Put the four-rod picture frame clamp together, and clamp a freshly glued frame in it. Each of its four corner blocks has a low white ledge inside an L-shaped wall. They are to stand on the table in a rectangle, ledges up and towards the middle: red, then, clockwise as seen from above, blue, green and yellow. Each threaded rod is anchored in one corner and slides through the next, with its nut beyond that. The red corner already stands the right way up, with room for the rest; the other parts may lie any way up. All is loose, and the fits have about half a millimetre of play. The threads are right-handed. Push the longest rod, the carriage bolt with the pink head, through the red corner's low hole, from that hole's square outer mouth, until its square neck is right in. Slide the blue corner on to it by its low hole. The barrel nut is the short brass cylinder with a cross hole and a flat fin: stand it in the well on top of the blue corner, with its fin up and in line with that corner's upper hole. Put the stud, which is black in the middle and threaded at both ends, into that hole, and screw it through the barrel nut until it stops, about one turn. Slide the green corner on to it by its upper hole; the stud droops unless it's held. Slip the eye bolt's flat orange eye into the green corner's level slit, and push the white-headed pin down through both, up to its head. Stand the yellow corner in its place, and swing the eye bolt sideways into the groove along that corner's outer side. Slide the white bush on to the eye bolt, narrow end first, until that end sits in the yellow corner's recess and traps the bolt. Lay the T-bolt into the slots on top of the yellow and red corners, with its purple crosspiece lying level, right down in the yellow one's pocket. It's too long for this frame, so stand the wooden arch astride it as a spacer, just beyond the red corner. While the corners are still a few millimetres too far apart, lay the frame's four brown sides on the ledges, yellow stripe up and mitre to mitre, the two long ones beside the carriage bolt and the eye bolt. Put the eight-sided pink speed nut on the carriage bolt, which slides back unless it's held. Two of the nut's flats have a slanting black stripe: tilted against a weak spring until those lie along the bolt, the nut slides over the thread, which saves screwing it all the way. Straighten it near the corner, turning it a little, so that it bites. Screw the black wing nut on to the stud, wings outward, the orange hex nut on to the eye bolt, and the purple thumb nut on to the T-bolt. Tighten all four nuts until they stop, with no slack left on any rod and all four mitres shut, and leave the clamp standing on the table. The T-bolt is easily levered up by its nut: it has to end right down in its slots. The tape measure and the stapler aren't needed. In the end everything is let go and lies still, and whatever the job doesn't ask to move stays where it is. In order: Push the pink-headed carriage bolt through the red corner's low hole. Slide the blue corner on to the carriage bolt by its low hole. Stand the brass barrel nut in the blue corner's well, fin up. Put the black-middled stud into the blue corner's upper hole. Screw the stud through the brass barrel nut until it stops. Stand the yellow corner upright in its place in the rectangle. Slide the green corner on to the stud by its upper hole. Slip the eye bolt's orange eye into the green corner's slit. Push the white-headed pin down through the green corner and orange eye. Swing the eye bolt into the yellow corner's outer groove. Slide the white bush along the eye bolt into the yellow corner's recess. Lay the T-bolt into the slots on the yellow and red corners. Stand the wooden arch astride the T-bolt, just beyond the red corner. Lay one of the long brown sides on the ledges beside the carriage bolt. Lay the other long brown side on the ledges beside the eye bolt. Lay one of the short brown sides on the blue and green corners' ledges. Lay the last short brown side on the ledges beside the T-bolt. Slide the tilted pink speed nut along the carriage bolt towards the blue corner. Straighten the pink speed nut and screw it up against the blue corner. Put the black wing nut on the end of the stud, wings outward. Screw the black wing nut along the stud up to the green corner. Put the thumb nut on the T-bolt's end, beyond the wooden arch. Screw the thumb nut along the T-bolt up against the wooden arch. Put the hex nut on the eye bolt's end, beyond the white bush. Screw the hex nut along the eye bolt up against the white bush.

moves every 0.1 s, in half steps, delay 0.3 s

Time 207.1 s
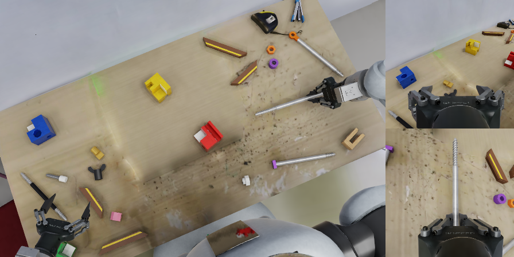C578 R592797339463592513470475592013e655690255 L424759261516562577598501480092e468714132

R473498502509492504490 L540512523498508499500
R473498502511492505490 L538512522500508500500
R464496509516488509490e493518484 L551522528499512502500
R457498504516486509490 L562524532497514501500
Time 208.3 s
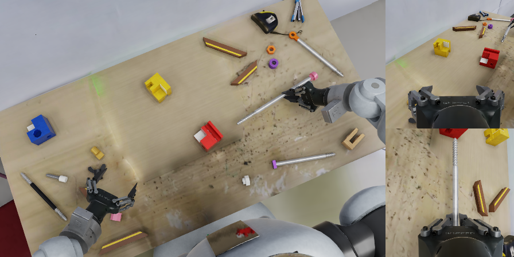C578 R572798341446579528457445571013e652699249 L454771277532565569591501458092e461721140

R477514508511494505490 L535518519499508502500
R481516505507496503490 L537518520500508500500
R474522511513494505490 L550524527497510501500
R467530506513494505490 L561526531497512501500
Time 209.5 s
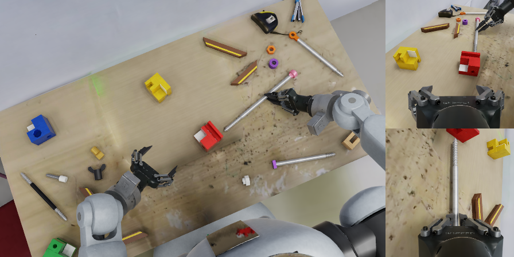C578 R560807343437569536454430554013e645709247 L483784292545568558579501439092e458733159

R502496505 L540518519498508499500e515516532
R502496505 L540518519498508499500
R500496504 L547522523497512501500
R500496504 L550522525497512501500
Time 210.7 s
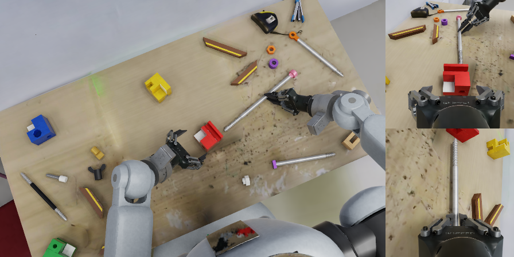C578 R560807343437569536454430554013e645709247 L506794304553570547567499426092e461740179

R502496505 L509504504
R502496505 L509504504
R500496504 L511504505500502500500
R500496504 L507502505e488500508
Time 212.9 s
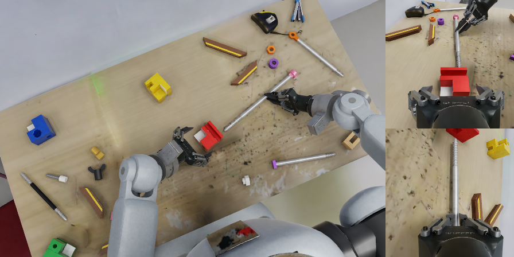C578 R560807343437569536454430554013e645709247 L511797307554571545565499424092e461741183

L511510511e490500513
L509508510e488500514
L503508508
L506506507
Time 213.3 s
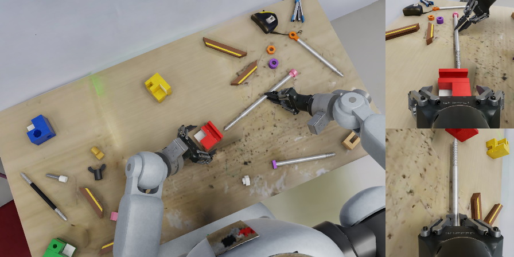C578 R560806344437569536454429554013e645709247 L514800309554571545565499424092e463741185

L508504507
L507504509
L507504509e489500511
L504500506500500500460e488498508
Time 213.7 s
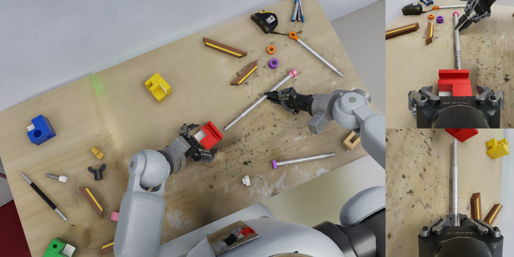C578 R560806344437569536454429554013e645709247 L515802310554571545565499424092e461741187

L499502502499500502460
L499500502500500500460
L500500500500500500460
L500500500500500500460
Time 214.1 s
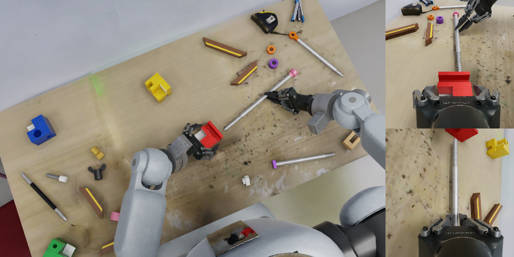C578 R560806344437569536454429554013e645709247 L516802311554571545565499424074e461741189

L499500502500500500460
hold
hold
hold
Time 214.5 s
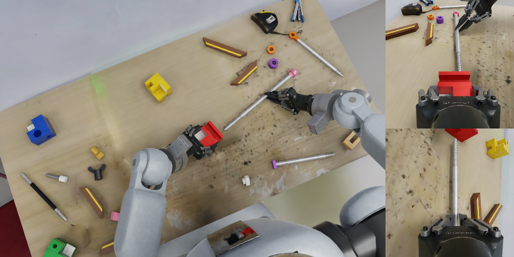C578 R560806344437569536454429554013e645709247 L516803311554571545565499424066e461741189

hold
R492498493
R484496487
R480496481
R480498479
R485502483
R489504485
R493504486
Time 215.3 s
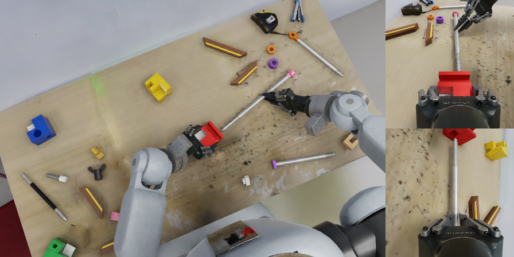C578 R557805342437569537454429554013e645709246 L516803312554571545565499424066e461741189

R491504485
R490504487
R490504487
R493504486
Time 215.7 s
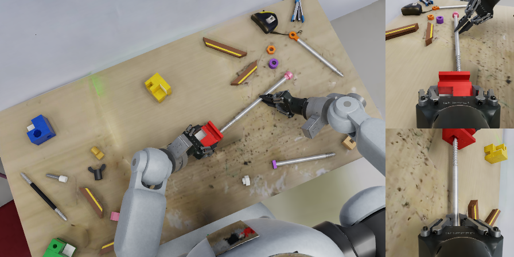C578 R555805341437568537454429553013e645710246 L516803312554571545565499424066e461741189

R491504485
R489504485
R488504487
R488502487
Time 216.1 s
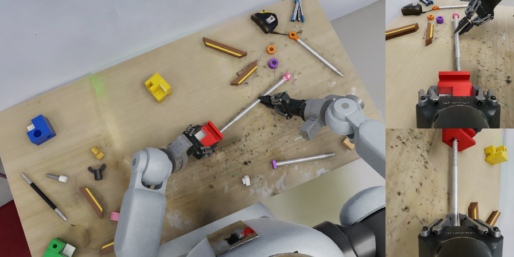C578 R554805339437569537454429553013e645710245 L516803312554571545565499424066e461741189

R488502487
R488502487
R488504487
R490504487
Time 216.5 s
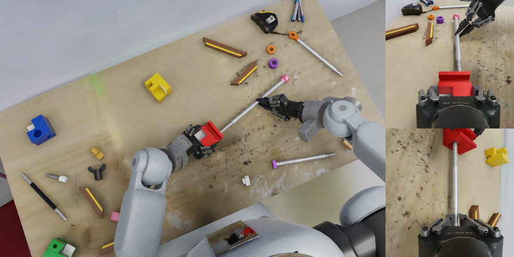C578 R553805338437569536454429554013e645710244 L516803312554571545565499424066e461741189

R490502487
R490502487
R490502487
R490502487
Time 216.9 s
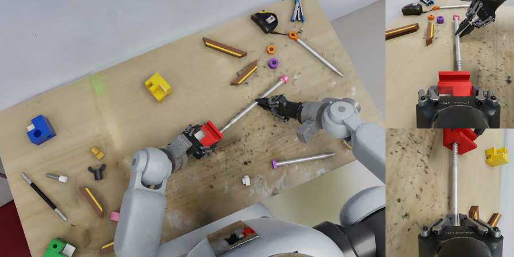C578 R552805338438569537454429553013e645710244 L516803312554571545565499424066e461741189

R490502487
R490502487
R490502487
R490502487
R490502487
R490502487
R492502488
R492502488
R495502491
R500502494
R503502497
R506502500
R504502502
R504502500
R504502500
R503502499
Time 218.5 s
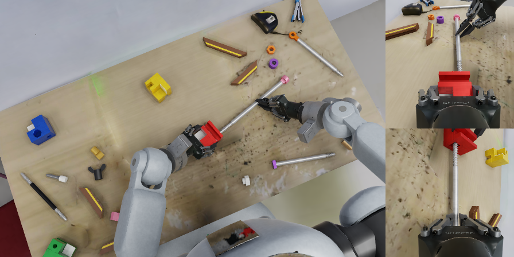C578 R552805338437569536454429554013e645710244 L516803312554571545565499424066e461741189

R502502496
R500502496
R496502494
R495502491
R495502491
R495502491
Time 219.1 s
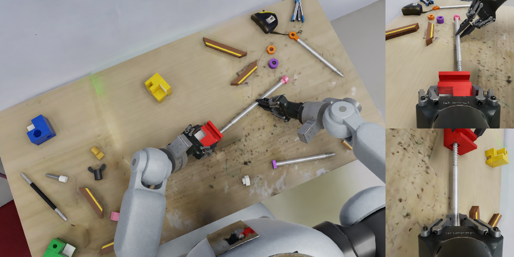C578 R552805338437569536454429554013e645710244 L516803312554571545565499424066e461741189

R495502491
R495502491
R495502491
R495502491
R495502491
R495502491
R495502491
R495502491
R495502491
R495502491
R495502491
R495502491
R500502496
R503502497
R506502500
R506504500
R504504500
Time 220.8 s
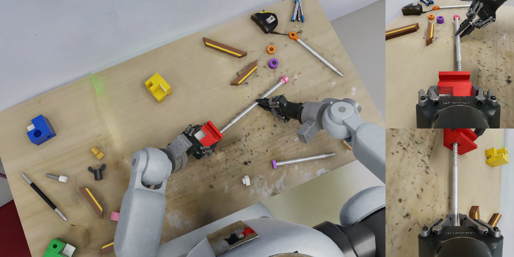C578 R552805338437569537454429554013e645710244 L516803312554571545565499424066e461741189

R503502499
R502502496
R500502496
R498502495
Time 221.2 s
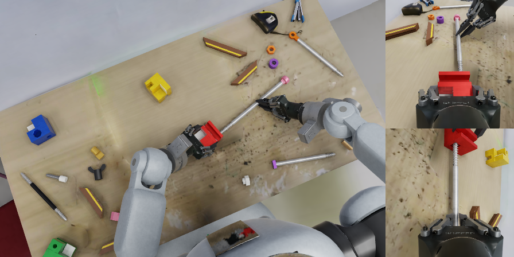C578 R553805337437568536454429554013e645710244 L516803312554571545565499424066e461741189

R496502494
R495502491
R495502491
R495502491
R495502491
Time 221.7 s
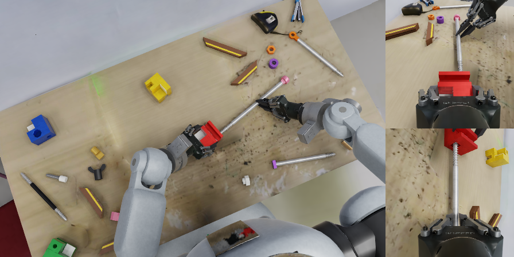C578 R553805337437569537454429554013e645710244 L516803312554571545565499424066e461741189

R495502491
R495502491
R495502491
R495502491
R495502491
R495502491
R495502491
R495502491
R495502491
R495502491
R500502496
R503502499
R506502500
R504500500
hold
R500498500
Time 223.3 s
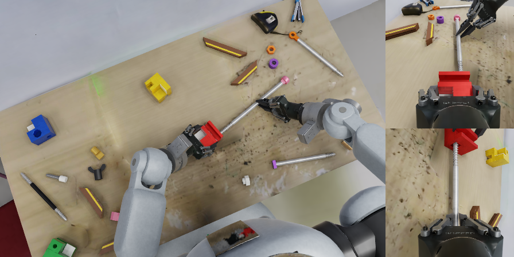C578 R553806337437569537454429554013e645710244 L516803312554571545565499424066e461741189

R499498497
R497500497
R495500496
R494500493
R492500493
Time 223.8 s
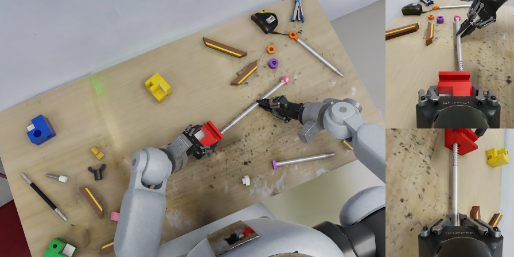C578 R553805337437569536454429554013e645710244 L516803312554571545565499424066e461741189

R492500493
R494500493
R495500491
R495500491
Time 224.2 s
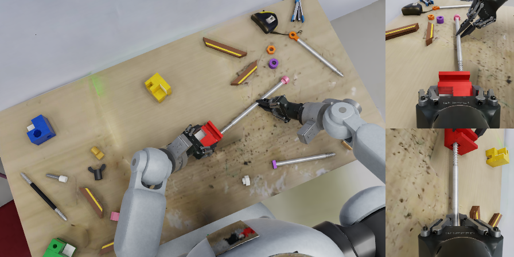C578 R553805337438569537454429554013e645710244 L516803312554571545565499424066e461741189

R494500493
R494500493
R494500493
R494500493
R494500493
R492500493
R494500493
R494500493
R494500493
R499500497
R503502499
R506502502
R504502502
R503502503
R500502500
R498502499
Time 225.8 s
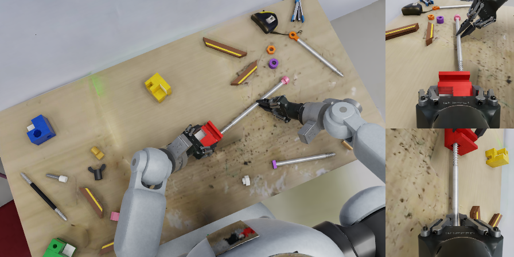C578 R553805337437569536454429554013e645710244 L516803312554571545565499424066e461741189

R497502497
R495502496
R494502493
R494502493
R495502491
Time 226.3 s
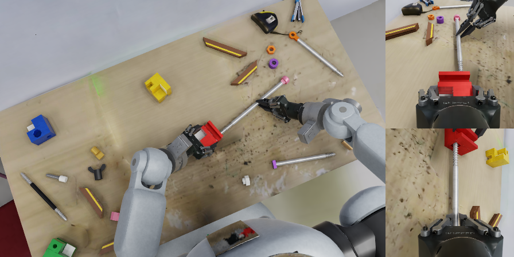C578 R553806337437569536454429554013e645710244 L516803312554571545565499424066e461741189

R495502491
R495502491
R495502491
R495502491
R495502491
R495502491
R495502491
R495502491
R495502491
R495502491
R495502491
R495502491
R500502496
R503502499
R506502500
R504502502
R504502502
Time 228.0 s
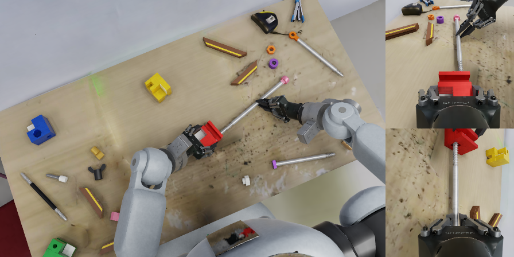C578 R553806337437569537454429554013e645710244 L516803312554571545565499424066e461741189

R502502501
R498502499
R497502497
R495502496
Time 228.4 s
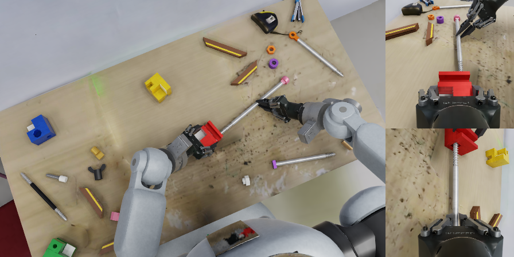C578 R553806337437569536454429554013e645710244 L516803312554571545565499424066e461741189

R496502494
R494502493
R494502493
R495502491
R495502491
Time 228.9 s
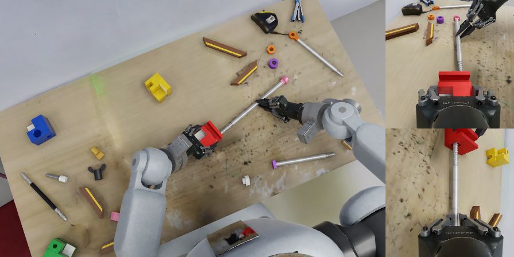C578 R553806337437569537454429554013e645710244 L516803312554571545565499424066e461741189

R495502491
R495502491
R495502491
R495502491
R495502491
R495502491
R495502491
R495502491
R495502491
R495502491
R500502496
R503502499
R506502502
R504502502
R503502503
R500502500
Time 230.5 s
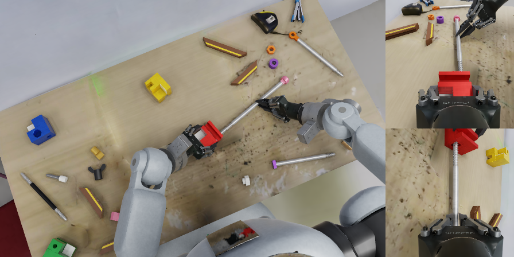C578 R553806337437569537454429554013e645710244 L516803312554571545565499424066e461741189

R498502499
R497502497
R495500496
R495500496
R494502493
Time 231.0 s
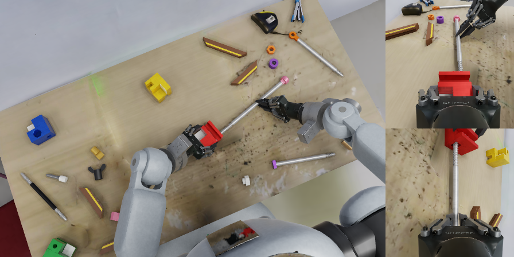C578 R553806337437569536454429554013e645710244 L516803312554571545565499424066e461741189

R494502493
R494502493
R494500493
R494500493
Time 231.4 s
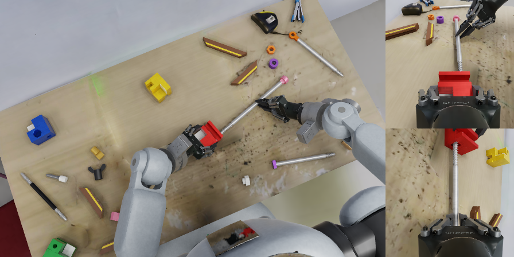C578 R552806337437569537454429554013e644711244 L516803312554571545565499424066e461741189

R494500493
R494502493
R494502493
R494500493
R494500493
R494500493
R494500493
R494502493
R494502493
R500502496
R504502500
R506502502
R504502502
hold
R502500501
R498500499
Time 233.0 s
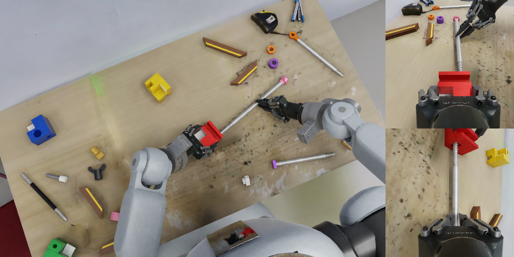C578 R552806337437569536454429554013e644711244 L516803312554571545565499424066e461741189

R497500497
R495500496
R493502495
R494502493
R494502493
R494502493
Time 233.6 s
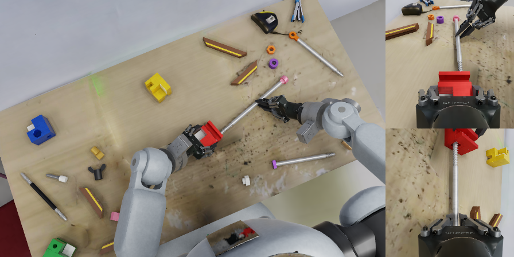C578 R552806337437569536454429554013e644711244 L516803312554571545565499424066e461741189

R494502493
R494500493
R494500493
R494500493
R494502493
R494502493
R494500493
R494500493
R494502493
R494502493
R494500493
R499502497
R503502499
R506502502
R504500502
hold
R502500501
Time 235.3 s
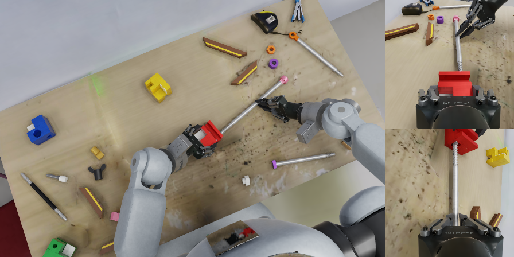C578 R552806337437569536454429554013e644711244 L516803312554571545565499424066e461741189

R498500499
R496500498
R495500496
R493500495
R494502493
R494502493
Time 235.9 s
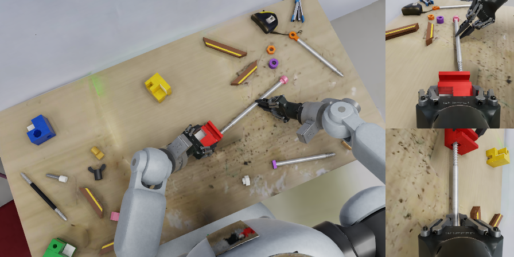C578 R552806337437569536454429554013e644711244 L516803312554571545565499424066e461741189

R494502493
R494500493
R494500493
R494500493
R494500493
R494500493
R494500493
R494500493
R494500493
R494500493
R494500493
R494500493
R499502497
R504502502
R504502500
R507502503
R510502506
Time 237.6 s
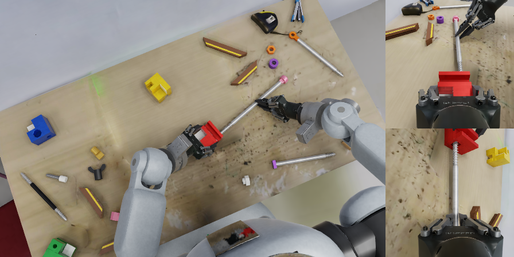C578 R552806338437569537454429554013e644711244 L516803312554571545565499424066e461741189

R511502509
R514500512
R518500514
R517500516
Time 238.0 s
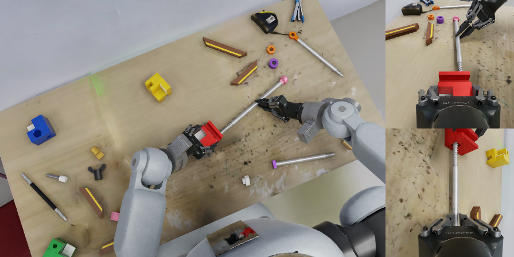C578 R552806337436568536454429554013e644711244 L516803312554571545565499424066e461741189

R515500515
R514500512
R513500512
R513502512
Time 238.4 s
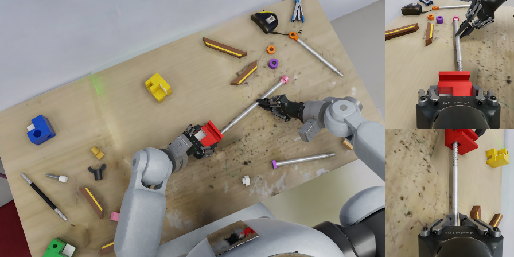C578 R553806338436568535454429554013e645710245 L516803312554571545565499424066e461741189

R513502512
R511502511
R511500511
R511500511
R511500511
R511500511
R511500511
R509500510
R506500507
R503500503
hold
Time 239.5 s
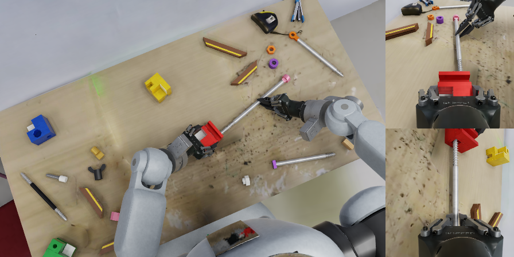C578 R554806339436569536454429554013e645710245 L516803312554571545565499424066e461741189

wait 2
R500500500
R497500497
R495500496
R494500493
R492500493
R491500490
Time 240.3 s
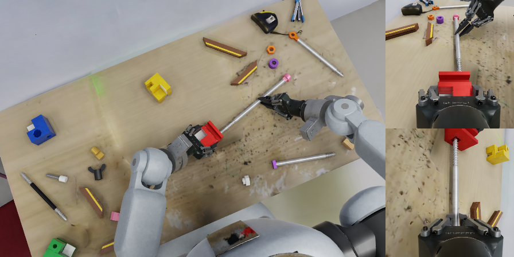C578 R555806339437569536454429554013e645710245 L516803312554571545565499424066e461741189

R491500490
R493502491
R495502491
R495502491
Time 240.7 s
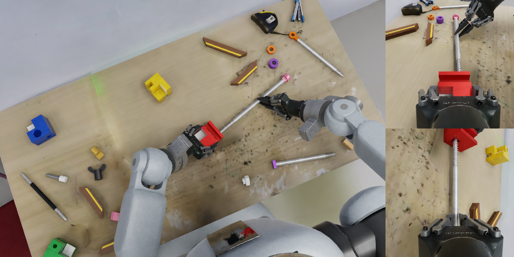C578 R554806339437569536454429554013e645710245 L516803312554571545565499424066e461741189

R496502494
R496502494
R496502494
R495502496
R495500496
R499500497
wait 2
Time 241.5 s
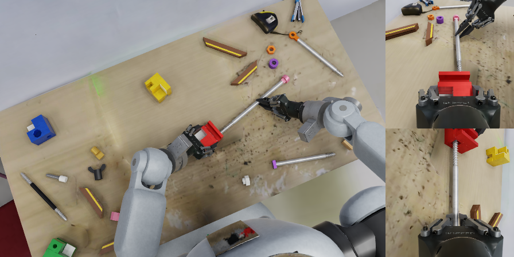C578 R553806338437569536454429554013e645710245 L516803312554571545565499424066e461741189

R498498499
R497498497
R497496497
hold
R498498499
R497500497
R495500496
R496500494
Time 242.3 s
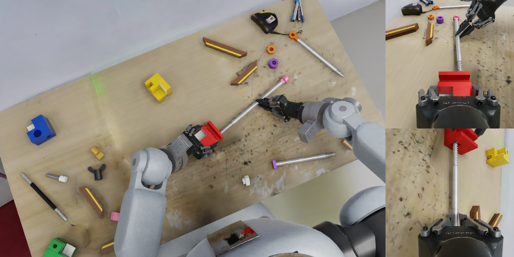C578 R553806338437569536454429554013e645710244 L516803312554571545565499424066e461741189

R494500493
R494500493
R494502493
R494502493
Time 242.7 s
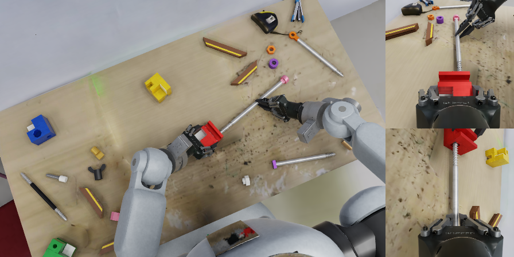C578 R552806337437569536454429554013e645710244 L516803312554571545565499424066e461741189

R495500496
R497500497
hold
hold
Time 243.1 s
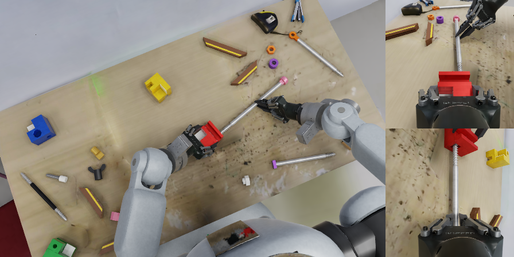C578 R552806337437569536454429554013e645711244 L516803312554571545565499424066e461741189

R495500496
R492500493
R490500492
R490500492
R490500492
R490500492
R487500488
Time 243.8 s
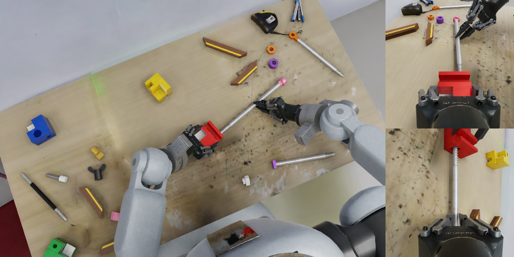C578 R551806336437569536454429554013e644711243 L516803312554571545565499424066e461741189

R483500484
R478500480
R476500479
R474500479
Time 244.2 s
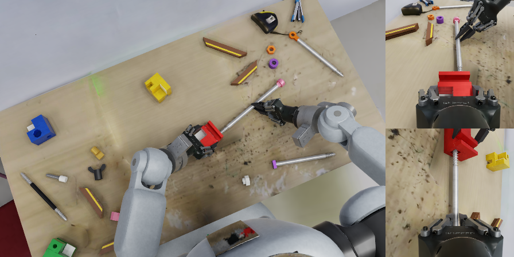C578 R549806334437569536454429554013e644711242 L516803312554571545565499424066e461741189

R474500479
R474500479
R476500479
R474498479
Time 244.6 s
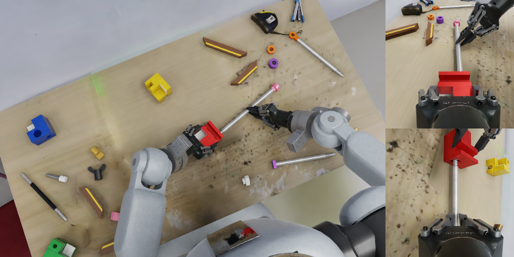C578 R544806330437569536454429554013e643712241 L516803312554571545565499424066e461741189

R473498476
R465498470
R457498463
R469498474
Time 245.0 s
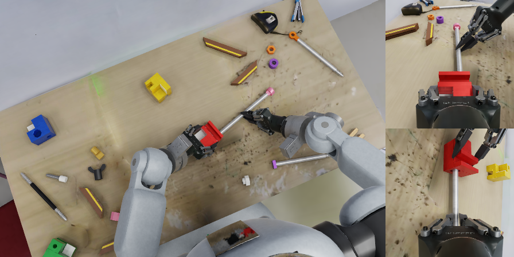C578 R540806327437569536454429554013e642714239 L516803312554571545565499424066e461741189

R472498478
R472498478
R469498474
R481498483
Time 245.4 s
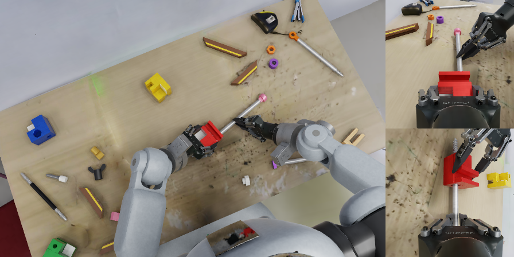C578 R534806321437569536454430554013e640716236 L516803312554571545565499424066e461741189

R482498486
R482500486
R483500484
R487500488
